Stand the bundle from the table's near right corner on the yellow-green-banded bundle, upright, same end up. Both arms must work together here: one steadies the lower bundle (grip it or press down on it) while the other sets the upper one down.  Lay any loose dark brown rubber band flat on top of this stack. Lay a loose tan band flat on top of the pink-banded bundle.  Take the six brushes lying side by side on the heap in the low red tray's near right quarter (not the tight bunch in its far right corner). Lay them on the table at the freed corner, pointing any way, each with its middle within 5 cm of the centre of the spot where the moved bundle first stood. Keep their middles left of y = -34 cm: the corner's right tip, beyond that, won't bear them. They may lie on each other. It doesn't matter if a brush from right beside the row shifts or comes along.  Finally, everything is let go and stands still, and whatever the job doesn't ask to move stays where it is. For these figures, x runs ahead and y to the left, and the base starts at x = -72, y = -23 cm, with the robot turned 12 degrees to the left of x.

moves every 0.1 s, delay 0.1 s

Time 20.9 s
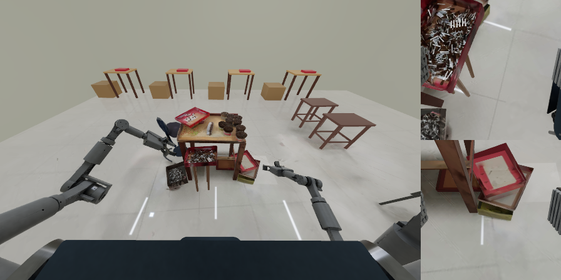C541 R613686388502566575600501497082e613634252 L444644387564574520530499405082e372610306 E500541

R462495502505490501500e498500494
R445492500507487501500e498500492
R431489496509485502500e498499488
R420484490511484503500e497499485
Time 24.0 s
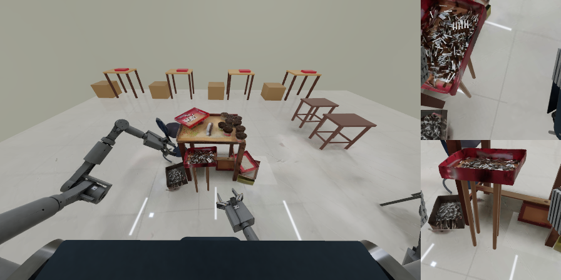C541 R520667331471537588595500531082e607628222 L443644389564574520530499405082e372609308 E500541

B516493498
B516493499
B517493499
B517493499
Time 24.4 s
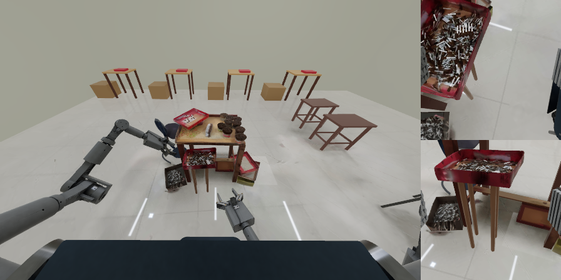C541 R518667335471537588595500531082e605628226 L441644392564574520530499405082e369609311 E500541

B517493498
B517493498
B516493498
B516493498
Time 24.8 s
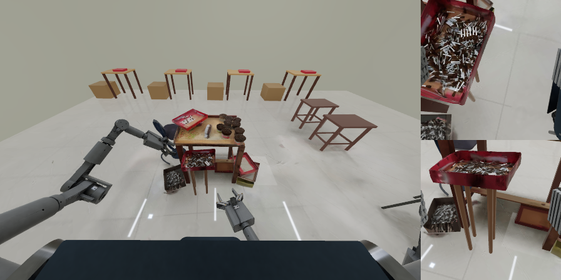C541 R520669330471537588595500531082e606630220 L443647388564574519530499405082e371612306 E500541

B516493498
B517493498
B517493498
B517493498
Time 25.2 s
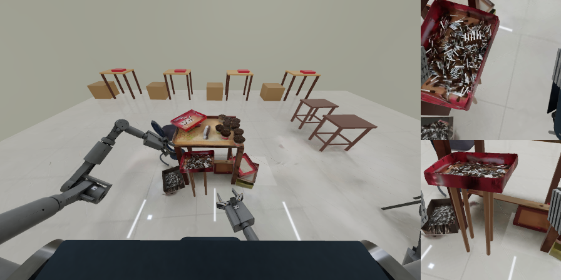C541 R527667331471537588595500531082e614628221 L450644388564574520530499405082e379610307 E500541

B517493498
B516493498
B516493498
B516493498
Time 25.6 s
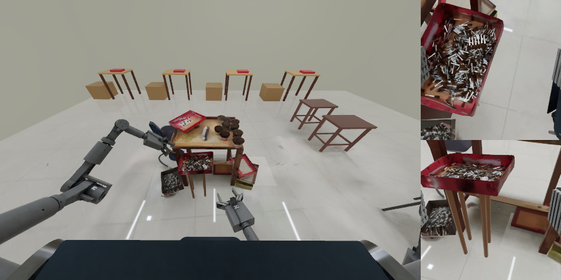C541 R522668332471537588595500531082e609629223 L445645390564574520530499405082e374610308 E500541

B517493498
B517493498
B517493498
B517493498
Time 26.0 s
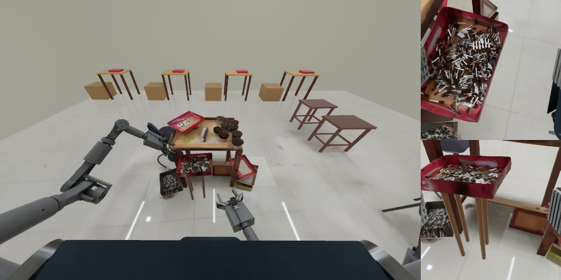C541 R524667330471537588595500531082e611628221 L447645388564574520530499405082e375610307 E500541

B516493498
B516493498
B516493498
B517493498
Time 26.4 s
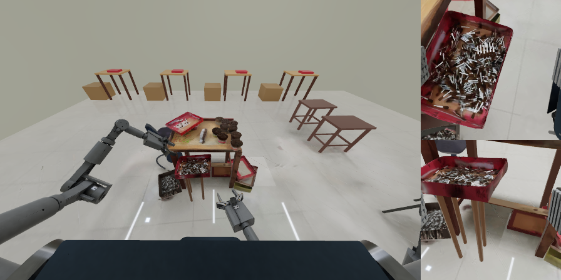C541 R523666332470537588595500532082e611627224 L445644389564574520531499405082e375609307 E500541

B517493499
B517493499
B517493498
B516493498
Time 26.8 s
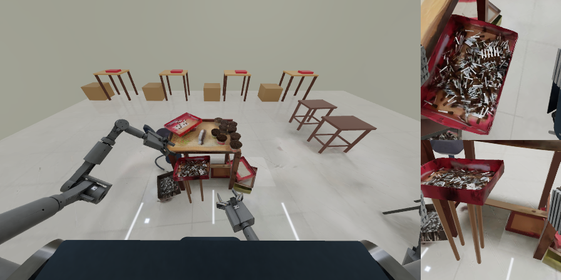C541 R521668332472537589595500530082e607629222 L445646391565574519529499404082e372611311 E500541

B516493498
B516493498
B517493498
B517493498
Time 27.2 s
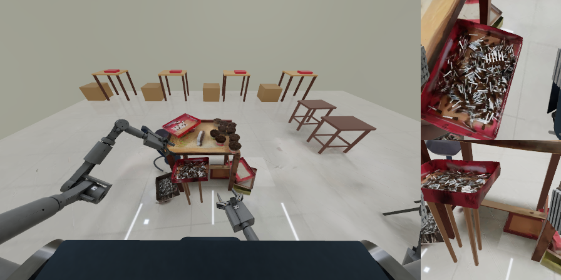C541 R522663328471537588595500531082e609624219 L445641386564574520530499405082e374606304 E500541

B517493498
B517493498
B516493498
B516493498
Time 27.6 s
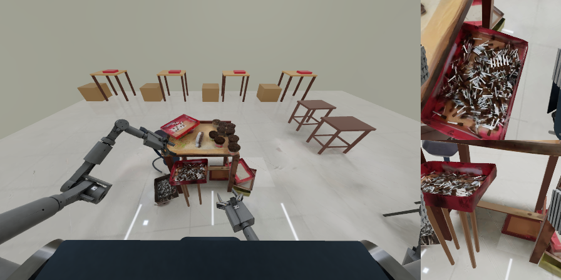C542 R525665333471537588595500532082e613626225 L448642391564574520531499405082e377607309 E500541

B516493498
B517493498
B517493498
B517493498
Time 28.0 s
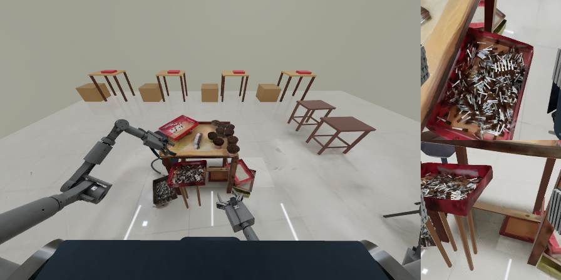C541 R521666334470537588595500532082e609627226 L443643391564574520531499405082e372608308 E500541

B517493498
B517493498
B517493498
B516493498
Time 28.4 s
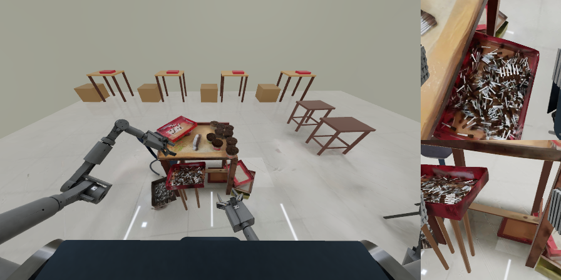C541 R521663329471537588595500532082e609624220 L444641386564574520531499405082e373606304 E500541

B516493498
B516493499
B517493498
B517493498
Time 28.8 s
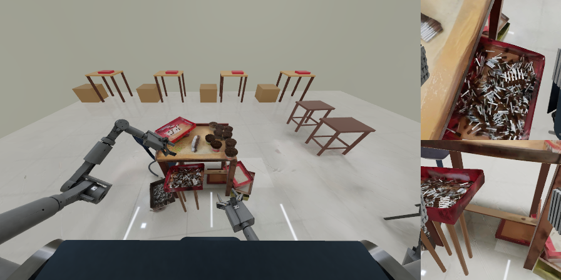C541 R521665333472537589595500530082e607626223 L444642391565574519530499404082e372607310 E500541

B517493498
B517493498
B516493498
B516493498
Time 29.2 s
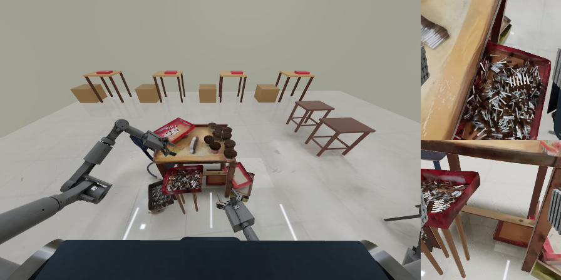C541 R522666330471537588595500531082e609627221 L445644388564574520530499405082e373609307 E500541

B516493498
B517493498
B517493498
B517493498
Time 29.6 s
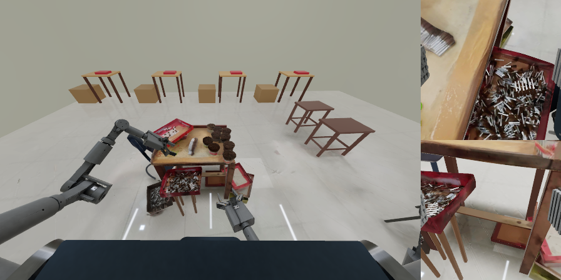C541 R520666332472537589595500530082e606626223 L443643391565574519529499404082e371608310 E500541

B517493498
B517493498
B517493498
B516493499
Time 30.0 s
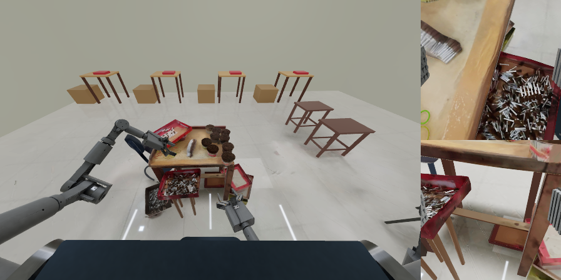C541 R518671334471537588595500531082e605632225 L441649392564574520530499405082e369614311 E500541

B516493498
B516493498
B517494498
B517493498
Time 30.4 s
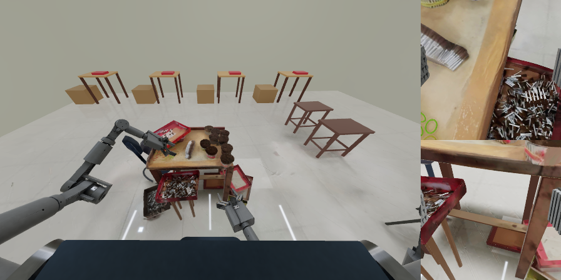C541 R521666332470537588595500532082e609627224 L443644389564574520531499405082e373609307 E500541

B517493498
B517493498
B516493498
B516493498
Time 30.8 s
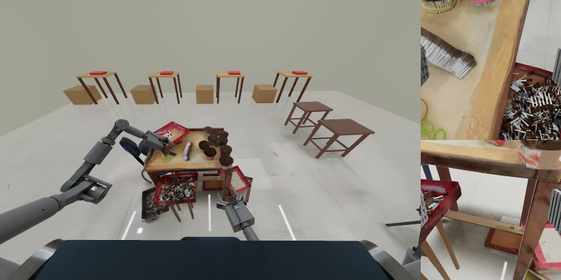C541 R521666332471537588595500532082e608627223 L443644389564574520531499405082e372609307 E500541

B516493499
B517493498
B517493498
B517493498
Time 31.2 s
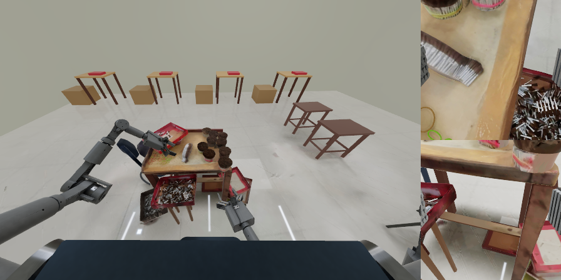C541 R520666327471537588595500531082e607627218 L443644385564574520530499405082e372609303 E500541

B517493498
B516493498
B517493498
B516493498
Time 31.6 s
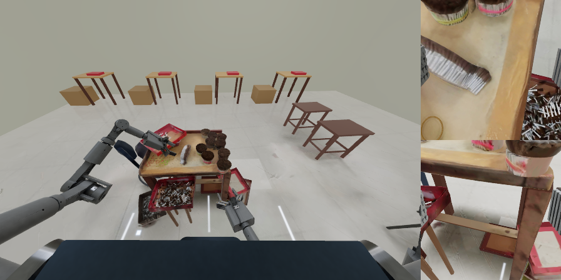C541 R521667332472537589595500531082e607628223 L444644390565574519530499404082e372609309 E500541

B517493498
B517493498
B517493498
B517493498
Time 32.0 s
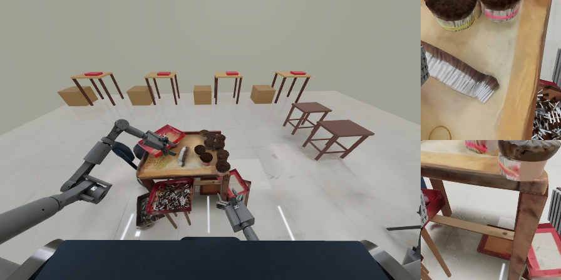C541 R523665332470537588595500532082e611626223 L446643389564574520531499405082e375608307 E500541

B516493498
B516493498
B516493498
B517493498
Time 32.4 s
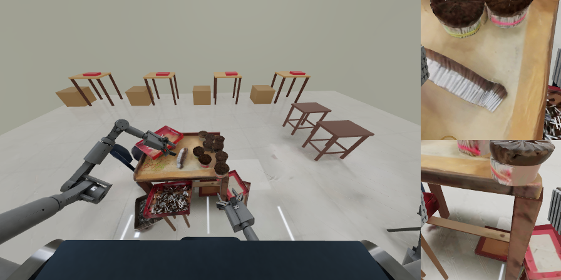C541 R520669329471537588595500531082e607630219 L443646386564574520530499405082e371611305 E500541

B517493499
B517493498
B517493498
B517493498
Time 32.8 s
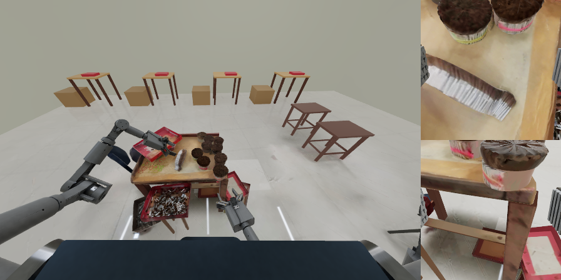C541 R522667330470537588595500532082e610628222 L444645387564574520531499405082e374610305 E500541

B517493498
B512495499
B507497499
hold
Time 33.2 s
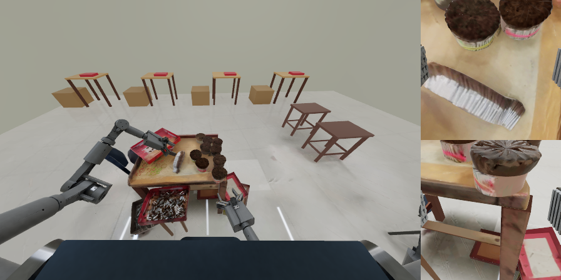C540 R518665332472537589595500530082e604625222 L441642390565574519530499404082e370607309 E500541

hold
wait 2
L505506503499500502500e506499504
L519522509495498506500e521495515
L533537515492496511500e539490527
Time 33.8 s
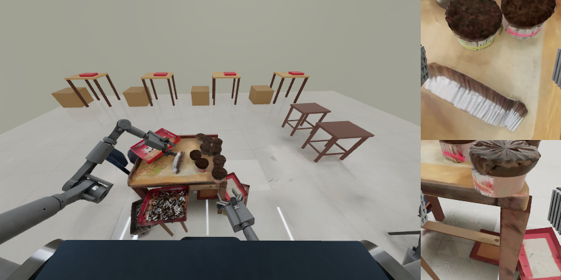C540 R518665332472537589595500530082e604625222 L443645391562576518530498405082e373606311 E500541

L538542519492496516500e552483533
L534538518494497519500e555479532
L524525517498498518500e548479525
L514511512500498511500e530486514
